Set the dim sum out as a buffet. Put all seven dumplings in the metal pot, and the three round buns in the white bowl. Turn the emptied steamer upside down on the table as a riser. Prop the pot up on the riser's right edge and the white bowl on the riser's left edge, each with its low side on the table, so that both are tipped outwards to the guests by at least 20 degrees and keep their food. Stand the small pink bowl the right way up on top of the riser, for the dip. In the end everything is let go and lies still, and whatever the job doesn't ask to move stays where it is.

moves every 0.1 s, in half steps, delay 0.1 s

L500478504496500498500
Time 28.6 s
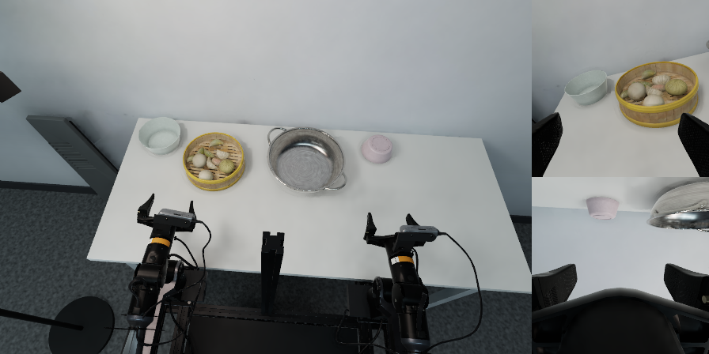C559 R589701340507524597400505506099 L437701351500522598596527494099

L501456508492500499500
L505428530477498496495
L509414547463498494495
L513428571451496493493
L517450585445496492495
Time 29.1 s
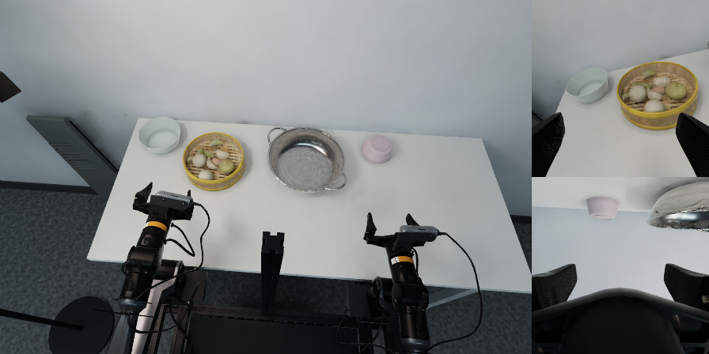C559 R589701340507524597400505506099 L437690356499536593596526491094

L524486596439496490494
L529508602434496489500
L533536605433496491494
L539556607431498491495
L545582600429498491494
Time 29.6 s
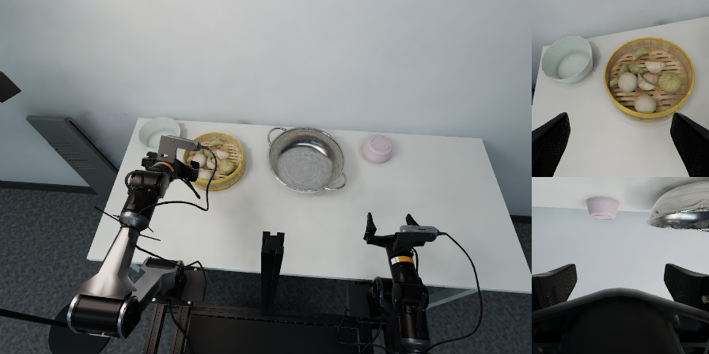C559 R589701340507524597400505506099 L441688376499573568598516485085

L550600595427496491495
L552616579429498495494
L553624567433496495500
L542598540449498497500
L532566521466498498500
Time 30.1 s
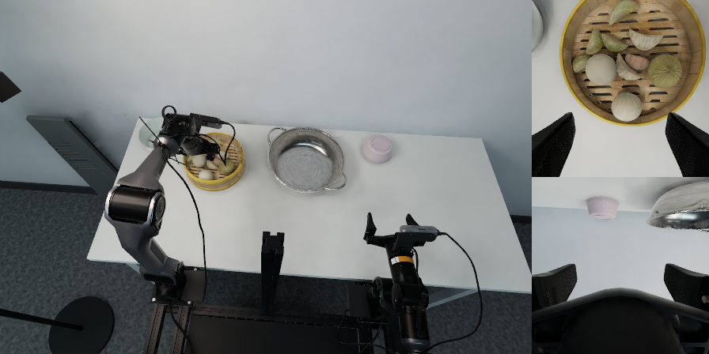C559 R589701340507524597400505506099 L450711394500597524598504481077

L519530506482498498500
L512510503492498497500
L508502501
L508500501
L506500501
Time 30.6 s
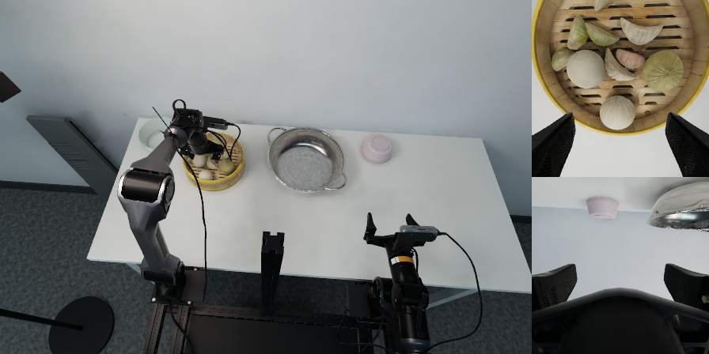C559 R589701340507524597400505506099 L453717396501599514598502481077

L506500499
L506502499
L504502500
hold
hold
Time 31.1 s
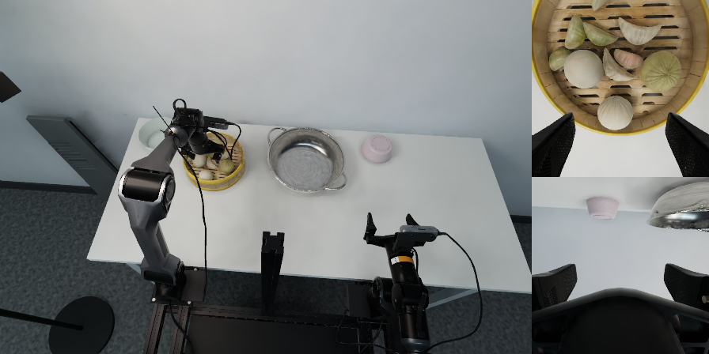C559 R589701340507524597400505506099 L453717396501599513598501482077

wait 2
L506500501500488498500
L513502505500476496500
L523508510499450492495
L531510513497432488495
L538512516497416486494
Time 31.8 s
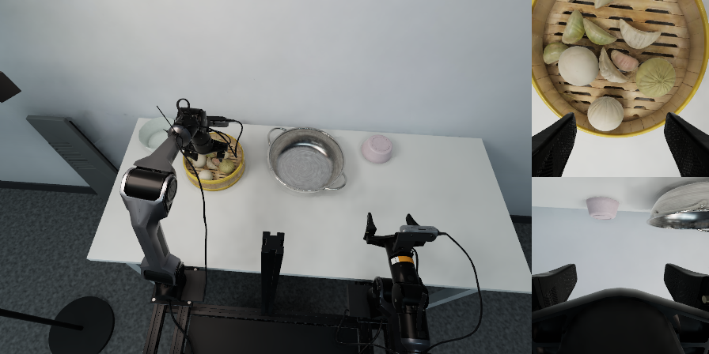C559 R589701340507524597400505506099 L456718396502599512600498499074

L540512520499408486500
L542514520499406486500
L540514522499406486500
L533520523497418488495
L526526519495430492495
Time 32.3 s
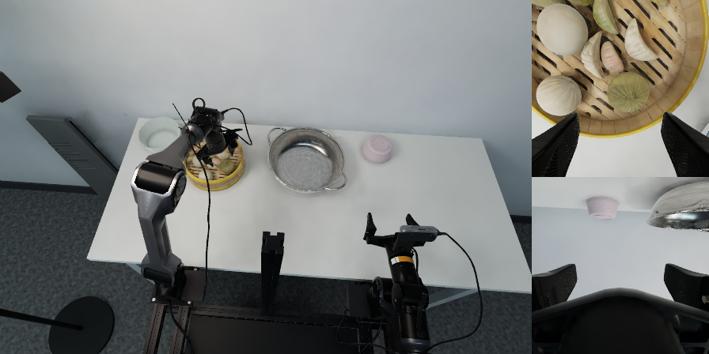C559 R589701340507524597400505506099 L466721399504599510580491559068

L514528515494456499500
L507528511494476501500
L499518506496490502500
L494508505
L494502503
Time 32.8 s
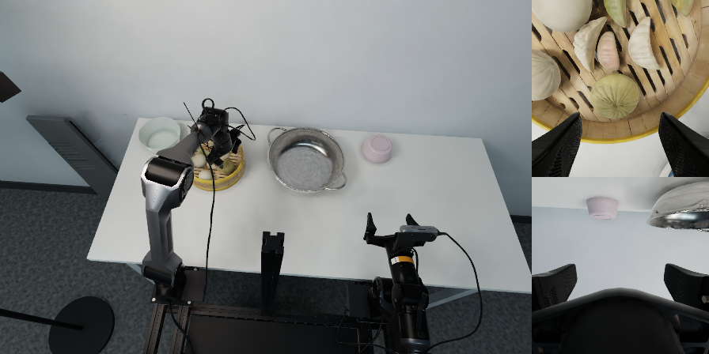C559 R589701340507524597400505506099 L470726401504600506561493579065

L494500503
L494500501
L494500501
L496500500
hold
hold
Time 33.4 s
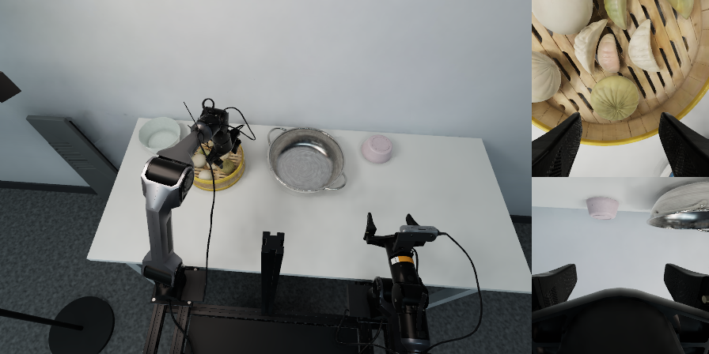C559 R589701340507524597400505506099 L470726402503600507561493579065

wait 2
L498512498498500500500
L496526498494500503500
L494546499490498503500
L494560497488498503500
L494558499490498503500
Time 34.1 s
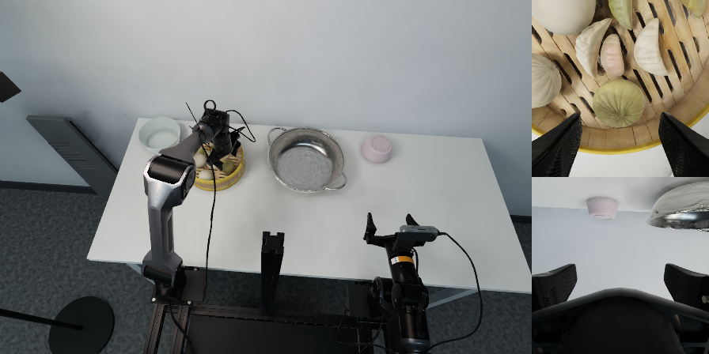C559 R589701340507524597400505506099 L469731401502600503561497579065

L496554500492500503500
L498542500
L498532500
L498520500
L498512500
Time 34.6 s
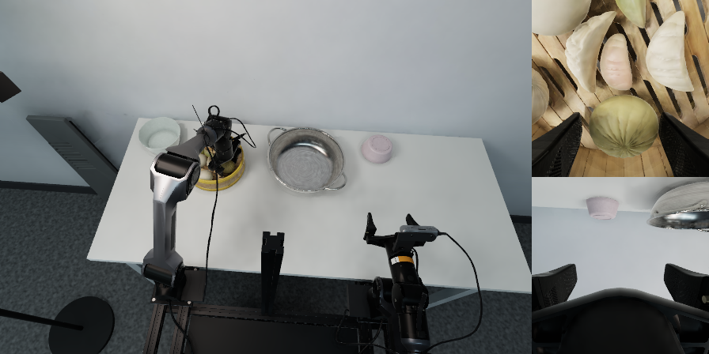C559 R589701340507524597400505506099 L469739401500600498561501579065

L498508498498500500476
L498508498498500500476
L496506498498500500488
L498506500500500500493
L498506498500500500493
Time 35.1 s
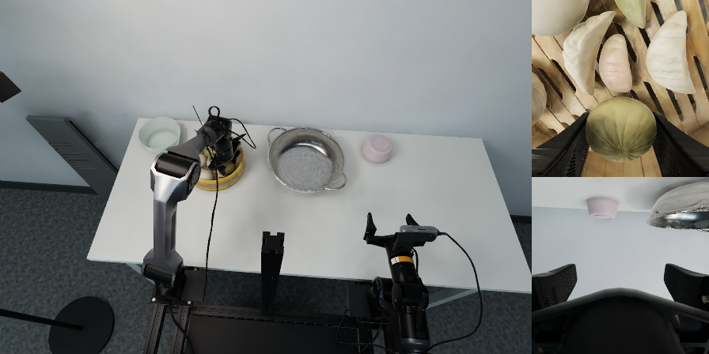C559 R589701340507524597400505506099 L469740401500600498561501579049

L498504498498500500493
L500484502502500500490
L502464504506500499490
L500436502510500497490
L500406502516500494490
L500406502517500494490
L500422500516500494490
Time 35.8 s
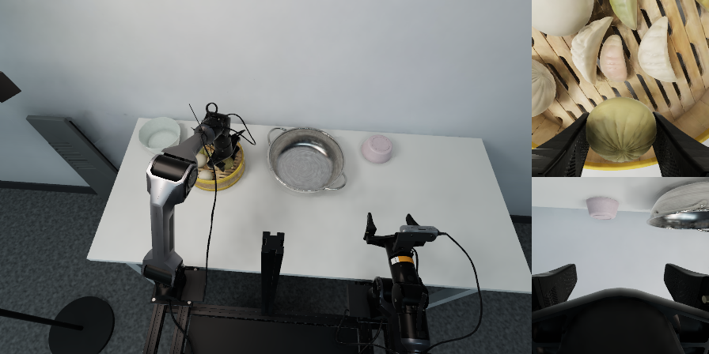C559 R589701340507524597400505506099 L469732401501600504561496579049

L498452498508498497490
L498474496
L498484496
L498484498
L498484500
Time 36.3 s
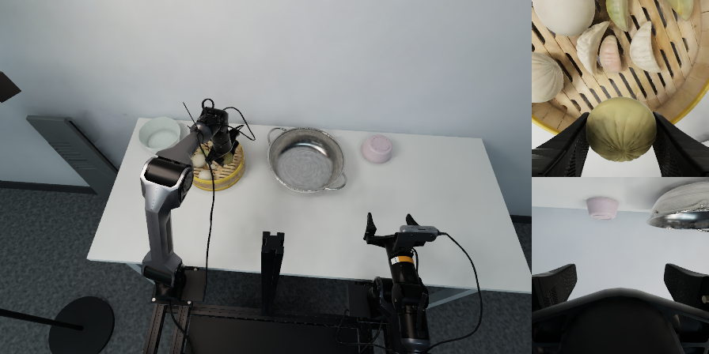C559 R589701340507524597400505506099 L469726401503600507561493579049

L498484500
L498486500
L498490502
L498494502
L498496502
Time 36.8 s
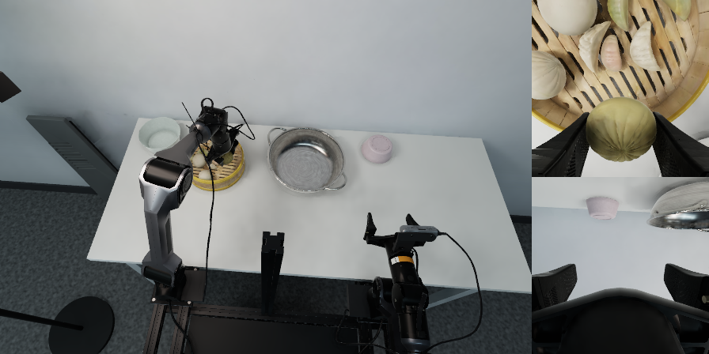C559 R589701340507524597400505506099 L469724401503600508561492579049

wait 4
L483494514504508502490
L466490526505516506490
L429486550507530513490
L398486565510542519490
L373496577510552523490
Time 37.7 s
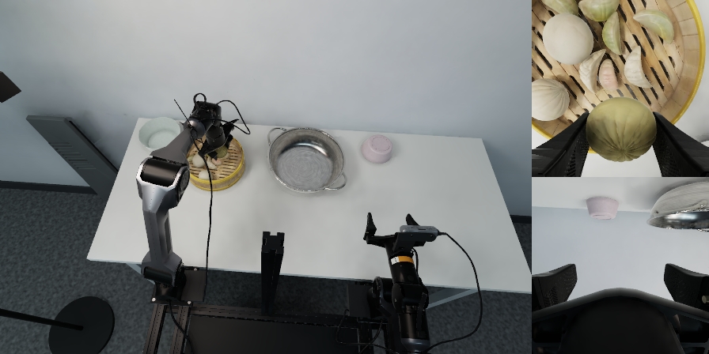C559 R589701340507524597400505506099 L462721407501599512568490573049

L362502583511558525490
L360506587513560525490
L360506587513560525490
L362508589515562525490
L363508593515562525490
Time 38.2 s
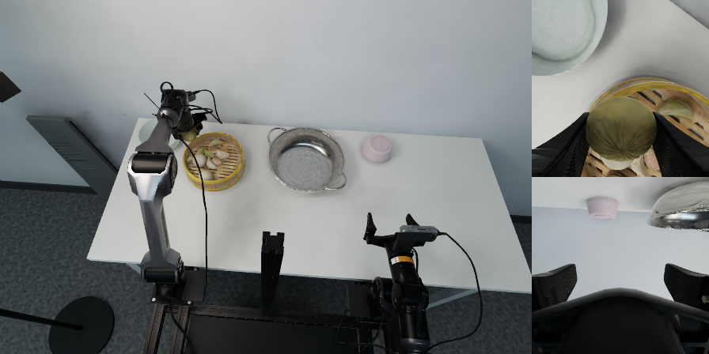C559 R589701340507524597400505506099 L433720424493597522591497542049

L371518590515560525490
L378528587514556523490
L409552570508546515490
L434572557503536510490
L468586538498522504490
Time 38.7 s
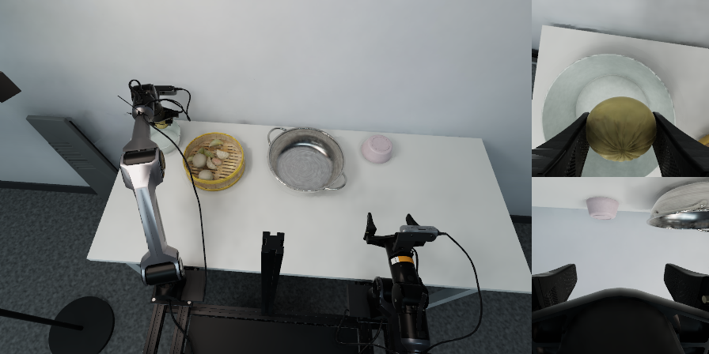C559 R589701340507524597400505506099 L406725440489594533599509507049

L491592525494512501490
L502580518496506498490
L506568517498504498490
L506548516
L506534516
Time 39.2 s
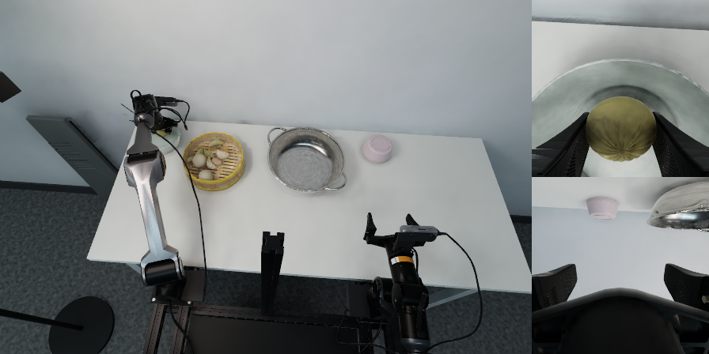C559 R589701340507524597400505506099 L402742443491595529600509501049

L507518513
L507510511
L509500511504502500514
L509492511504502500510
L509494509504502500505
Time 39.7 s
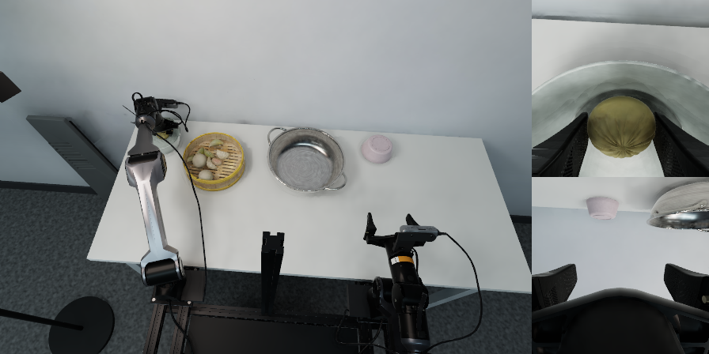C559 R589701340507524597400505506099 L402744444491595529600509501055

L509498507
L511502505
L511502505
L511502505
L511502505
L508502503
L506502503
L504502504
L504502502
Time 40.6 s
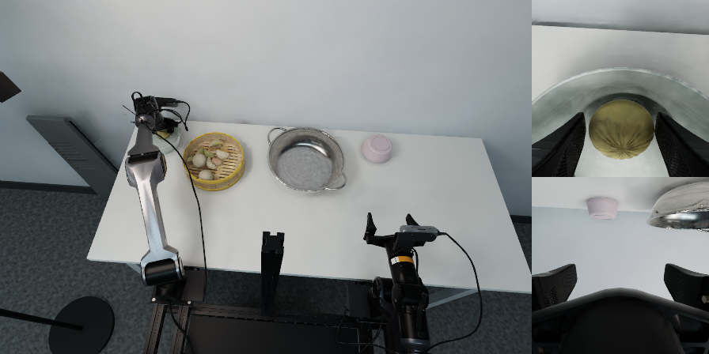C559 R589701340507524597400505506099 L402743445491595530600509501059

hold
hold
hold
hold
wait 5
L500480498502500500500
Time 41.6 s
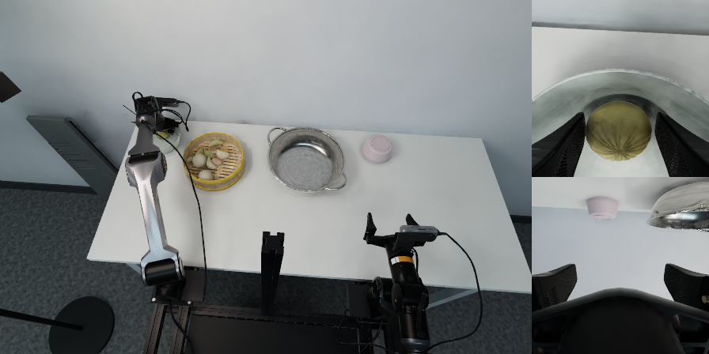C559 R589701340507524597400505506099 L402743445491595530600509500059

L500460496
L505424489508498501500
L508400481510494501500
L528396461508478495500
L549402449505462491500
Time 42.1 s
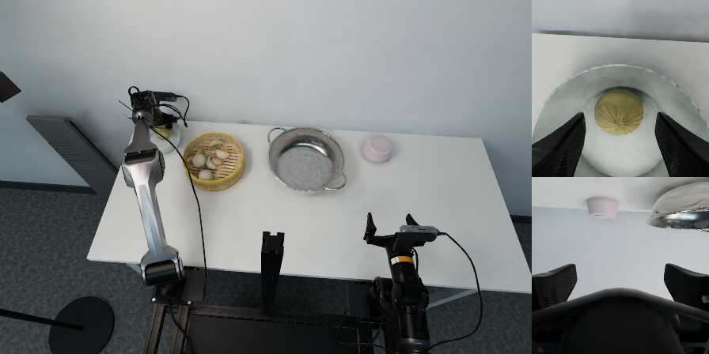C559 R589701340507524597400505506099 L404732443491594534600509502059

L577436426500442484500
L593464410496428480500
L602488401492420479500
L606500399492418477500
L604504399492418479500
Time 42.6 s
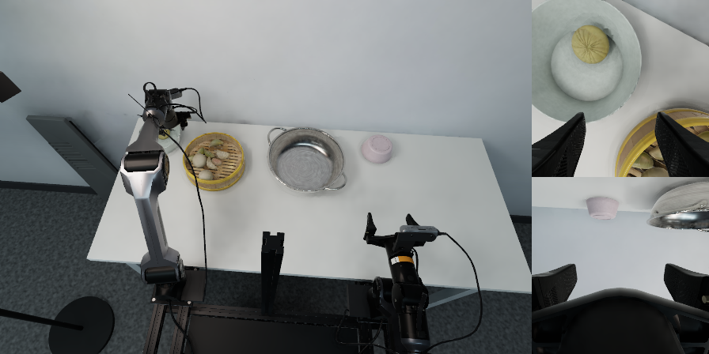C559 R589701340507524597400505506099 L423720426488596527590499543059

L602506399492418479500
L580516419490432483500
L562526435487444487500
L532534460485466495500
L510538477486480499500
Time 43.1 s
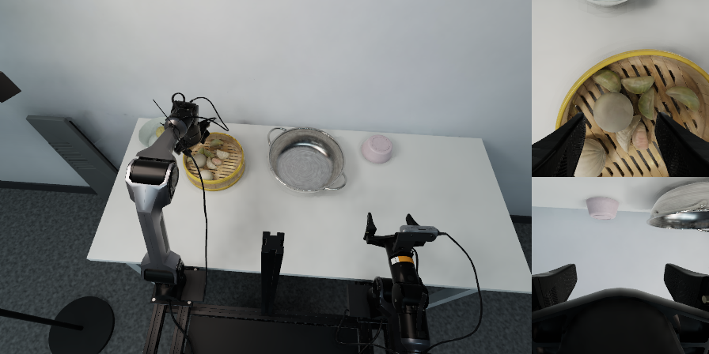C559 R589701340507524597400505506099 L443722409490598516560493580059

L499528488490490501500
L495522490490494503500
L495514492492496503500
L495510492494498503500
L495508494
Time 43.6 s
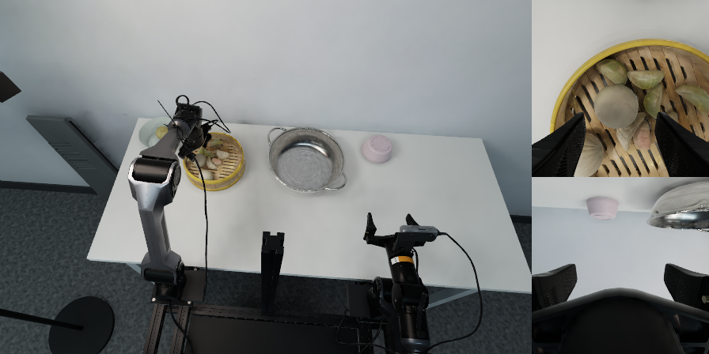C559 R589701340507524597400505506099 L444725408490599512555495583059

L493508495
L496506496
L496504496
hold
hold
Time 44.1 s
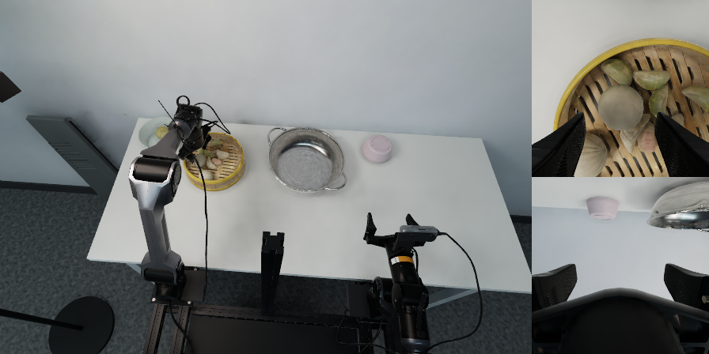C559 R589701340507524597400505506099 L443726407489599510555498583059

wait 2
L502512500498500500500
L502526500494500501500
L502544500490500501500
L504554500488500499500
L502552502490500499500
L502546504492500499500
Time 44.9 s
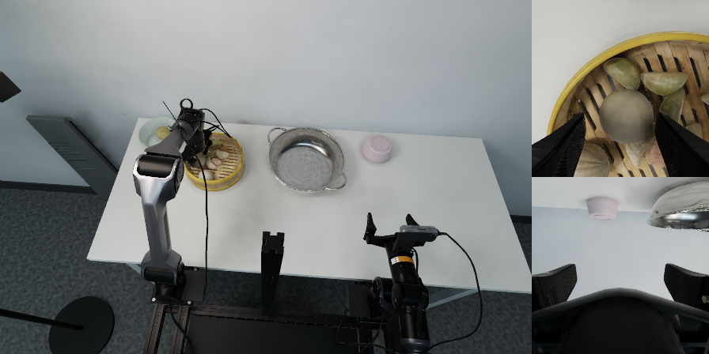C559 R589701340507524597400505506099 L443734406488599503555504583059

L502534504
L503524506498500498500
L503512508
L503506508
L505500508502500498480
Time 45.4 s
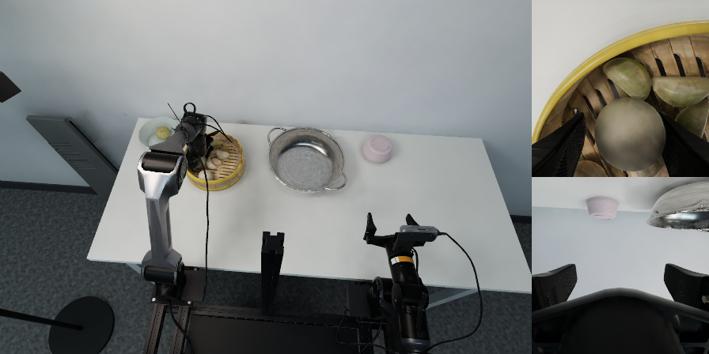C559 R589701340507524597400505506099 L443740405488599498555509583059

L503498508504500498480
L503500506502500498490
L503500506502500498494
L503500506502500500494
L502500504502500500494
L502482504506500499504
L504464504508500499500
L504434504514502499500
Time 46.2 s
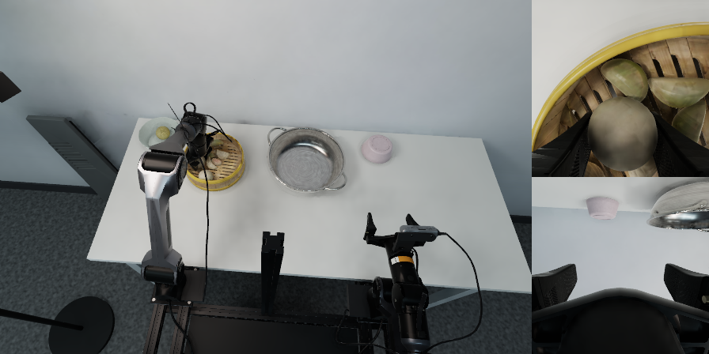C559 R589701340507524597400505506099 L443740406488599499555508583045

L504410500518502498500
L504416496518502498500
L503432492514500499500
L503464488
L501484488
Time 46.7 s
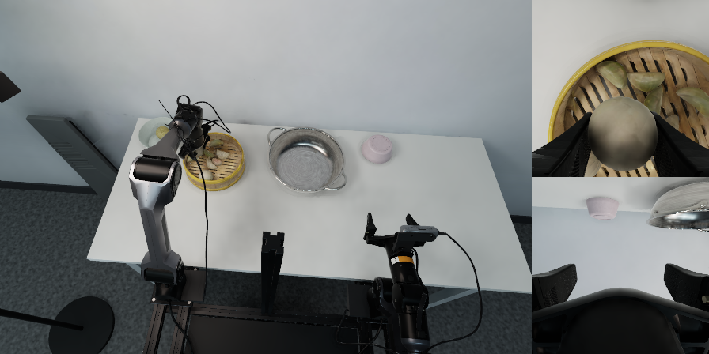C559 R589701340507524597400505506099 L443725408490599512555496583045

L501494486
L501496486
L501496486
L501496488
L501496492
L501498494
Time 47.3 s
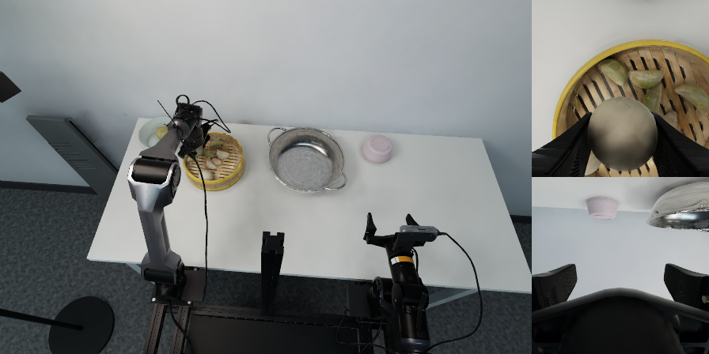C559 R589701340507524597400505506099 L444724407490599512555496583045

hold
hold
hold
hold
L485496514500504500500
L470492525502506502500
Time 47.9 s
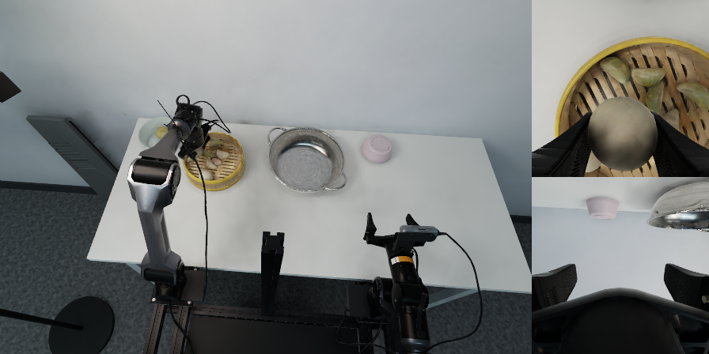C559 R589701340507524597400505506099 L444724407490599512555496583045

L437484551506514501500
L407482572510518501500
L384488586514520501500
L375494591514522501500
L380512589512522501500
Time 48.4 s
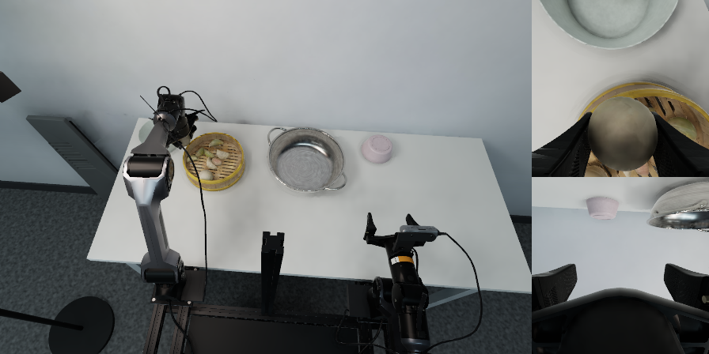C559 R589701340507524597400505506099 L429721418491598518563492577045

L390526584512522501500
L418554563504518500500
L442572544498514500500
L469580527494508499500
L484580518492504499500
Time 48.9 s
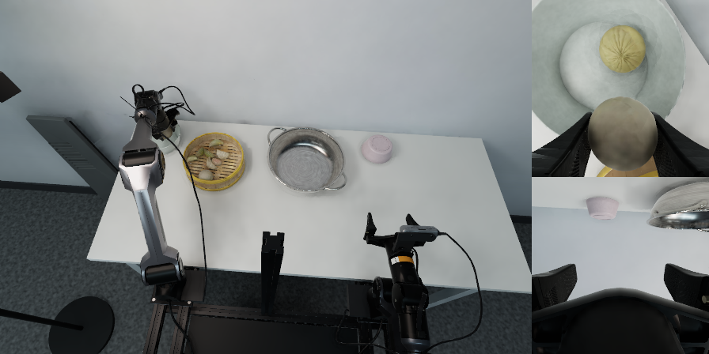C559 R589701340507524597400505506099 L412731431495598521571489569045

L490566515494502499500
L489554513
L491538513500502500500
L491526513
L491514513
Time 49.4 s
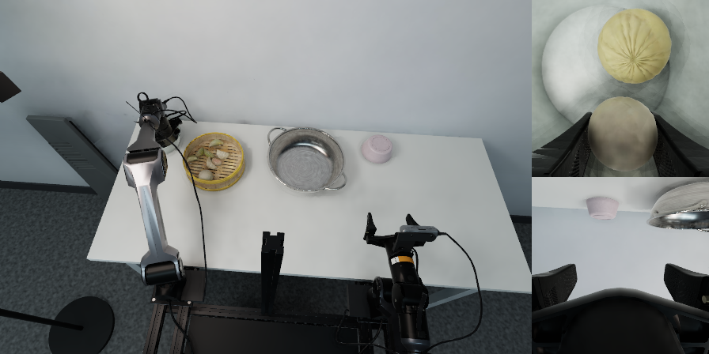C559 R589701340507524597400505506099 L411743431496599515572492569045

L491508511
L493498511504502500514
L493492511504500500510
L493492511504500500505
L493496507
